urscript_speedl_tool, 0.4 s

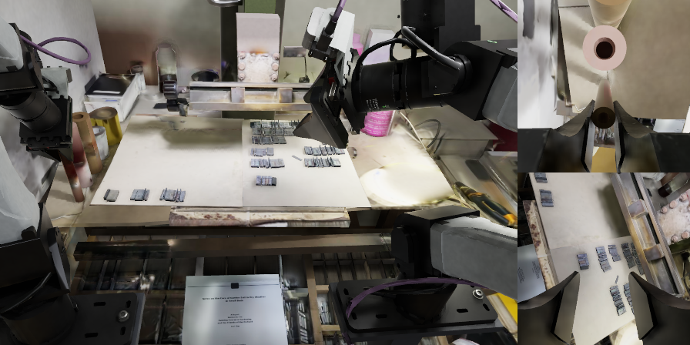R 81 253 469, -81 38 45, 26 -46 85, 56. L -353 420 573, -8 80 59, 99 -1 14, 19. Camera 544, 3 61 79, 100 -5 0

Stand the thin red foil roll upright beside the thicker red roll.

speedl(in_tool([0.000, 0.000, 0.000, 0.00, 0.00, 0.00]), a=5) # right
rq_move(90) # right
speedl(in_tool([-0.008, -0.002, 0.019, 0.01, 0.03, -0.01]), a=5) # left
rq_move(255) # left
